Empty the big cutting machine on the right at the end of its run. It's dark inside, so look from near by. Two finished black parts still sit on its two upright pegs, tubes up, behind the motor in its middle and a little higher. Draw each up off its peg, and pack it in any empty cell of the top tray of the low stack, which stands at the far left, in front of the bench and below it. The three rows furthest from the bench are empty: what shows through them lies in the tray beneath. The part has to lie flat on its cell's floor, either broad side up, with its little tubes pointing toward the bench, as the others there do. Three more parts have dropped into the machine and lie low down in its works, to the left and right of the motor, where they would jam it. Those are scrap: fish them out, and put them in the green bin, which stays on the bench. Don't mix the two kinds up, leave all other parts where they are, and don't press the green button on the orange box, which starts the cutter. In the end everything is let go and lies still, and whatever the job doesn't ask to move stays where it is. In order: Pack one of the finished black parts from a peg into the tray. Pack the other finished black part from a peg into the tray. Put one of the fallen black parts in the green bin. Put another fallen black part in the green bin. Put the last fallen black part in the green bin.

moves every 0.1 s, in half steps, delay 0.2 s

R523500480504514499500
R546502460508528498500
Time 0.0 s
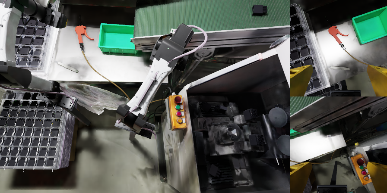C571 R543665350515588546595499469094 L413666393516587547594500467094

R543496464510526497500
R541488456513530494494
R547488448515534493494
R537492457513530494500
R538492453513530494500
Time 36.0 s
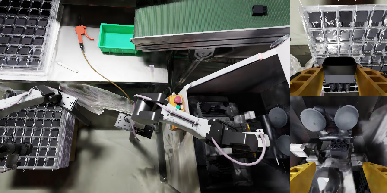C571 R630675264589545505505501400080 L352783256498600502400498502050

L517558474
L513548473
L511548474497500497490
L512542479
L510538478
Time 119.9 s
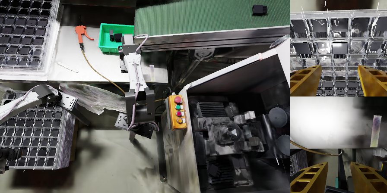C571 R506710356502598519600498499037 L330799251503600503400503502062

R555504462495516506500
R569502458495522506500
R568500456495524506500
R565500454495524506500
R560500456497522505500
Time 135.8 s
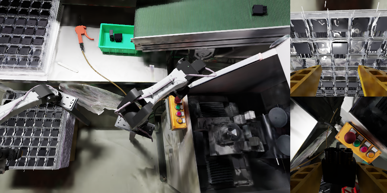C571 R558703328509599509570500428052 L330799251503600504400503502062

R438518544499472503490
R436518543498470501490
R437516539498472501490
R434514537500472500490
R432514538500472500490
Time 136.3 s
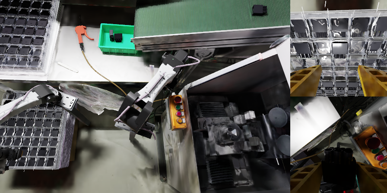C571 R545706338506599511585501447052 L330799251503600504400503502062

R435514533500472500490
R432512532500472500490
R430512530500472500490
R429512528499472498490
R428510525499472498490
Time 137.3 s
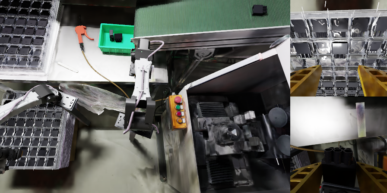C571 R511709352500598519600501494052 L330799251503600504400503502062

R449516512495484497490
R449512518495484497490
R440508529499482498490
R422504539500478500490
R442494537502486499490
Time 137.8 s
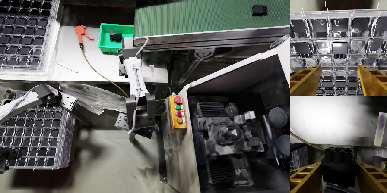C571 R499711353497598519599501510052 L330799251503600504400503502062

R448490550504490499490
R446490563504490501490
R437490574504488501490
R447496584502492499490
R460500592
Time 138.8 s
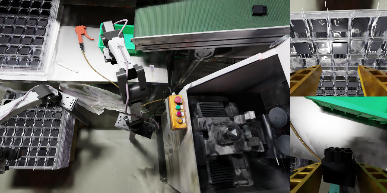C571 R479711375494598521597501524052 L330799251503600504400503502062

R505510576
R507510575
R507506584497504499490
R506506601499506498490
R507514577497506499490
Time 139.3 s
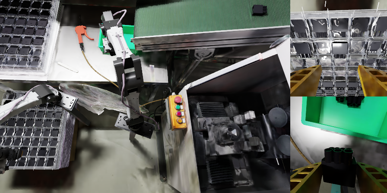C571 R478710391494597522598501521052 L330799251503600504400503502062

R505518576497506499490
R505516582496506499490
R506518599497508499490
R510548581496510499490
R514574558496510499490
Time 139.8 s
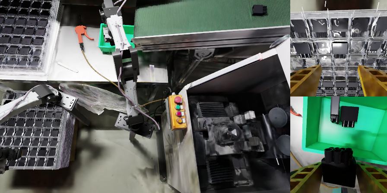C571 R477710405495598520598501518052 L330799251503600504400503502062

R515586529493510498490
R515582521493508498490
R518580505491508497490
R519568500489506497490
R518564498489508497490
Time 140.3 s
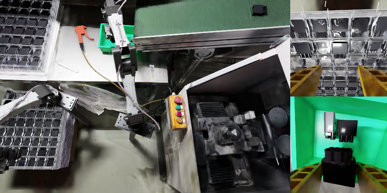C571 R477719414495598521599501515052 L330799251503600504400503502062

R517558501491508497490
R516562499489506497490
R516560499491506497490
R517560501491506497490
R518560497489506497490
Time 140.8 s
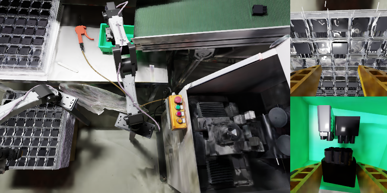C571 R478725414496598520599502513052 L330799251503600504400503502062

R518558498491506497490
R518560498489506497490
R518552498489506497490
R516546499491506497490
R515542500491504497490
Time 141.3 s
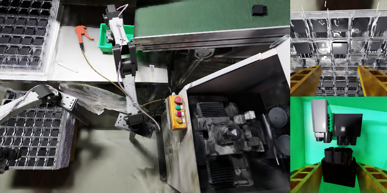C571 R478728414496598519599502513052 L330799251503600504400503502062

R515542500491504497490
R515542500491504497490
R515540500491504497490
R513532500493504498490
R508512504
R502496506
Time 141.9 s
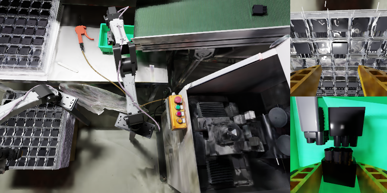C571 R480733413497599515599501511052 L330799251503600504400503502062

R500492506
R499492504
R499494504
hold
hold
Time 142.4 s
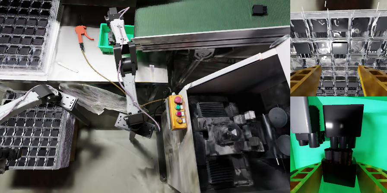C571 R480734414498599515599501510052 L330799251503600504400503502062

hold
hold
hold
R499502498500500500515
R500502500500500500515
R499502498500500500513
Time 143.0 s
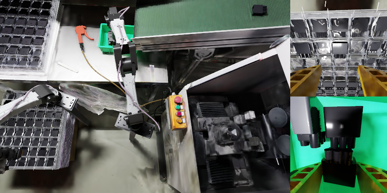C571 R480734414498599515599501510052 L330799251503600504400503502062

hold
hold
hold
R497466499502498499500
R496430499504496499500
R491394505509494501500
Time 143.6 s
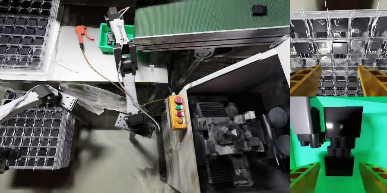C571 R480734414498599515599501510066 L330799251503600504400503502062

R488380514513492502500
R484380509513490502500
R483390505518488503500
R485438507515490502500
R488474502506490500500
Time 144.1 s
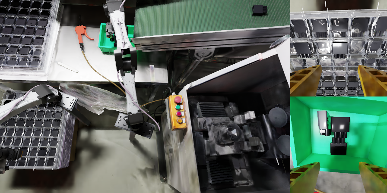C571 R481710414497598520599501511066 L330799251503600504400503502062

R491494497500492500500
R489500497500492500500
R489502497500492500500
R489502497500492500500
R491500497500494500500
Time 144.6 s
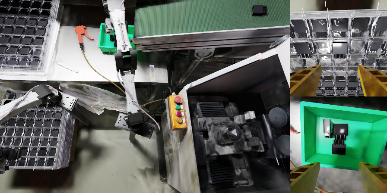C571 R481706414496597523599501512066 L330799251503600504400503502062

R491500497
R491500497
R492502496
R497498497
R501490496
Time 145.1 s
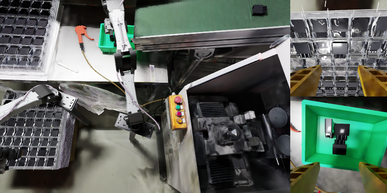C571 R480707414496597523599501515066 L330799251503600504400503502062

R499480498
R499480498
R500478500
R500478500
R500486500
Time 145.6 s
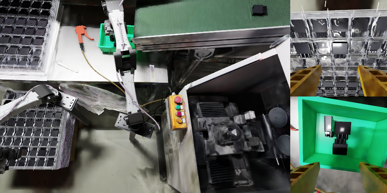C571 R479709414497598521599500515066 L330799251503600504400503502062

R501494502
hold
R502504499
R502504499
R500504500
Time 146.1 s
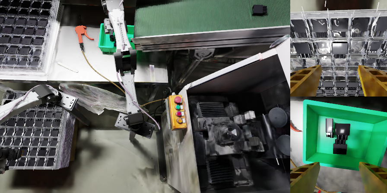C571 R479706414496597523599501515066 L330799251503600504400503502062

hold
hold
hold
hold
hold
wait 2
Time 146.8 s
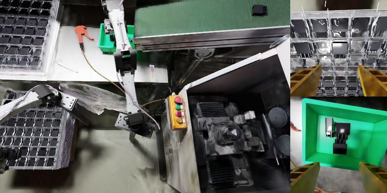C571 R479707414496597523599501515066 L330799251503600504400503502062

hold
R500504500
R500506500
R500506500
R500506500
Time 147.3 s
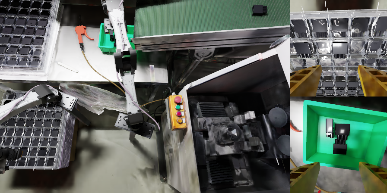C571 R479706414496597523599501515066 L330799251503600504400503502062

R500506500
R502506499
R500506500
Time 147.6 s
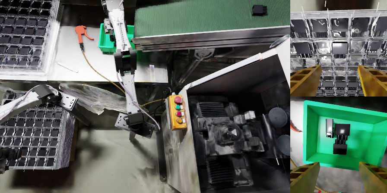C571 R479706414496597523599501515066 L330799251503600504400503502062

done
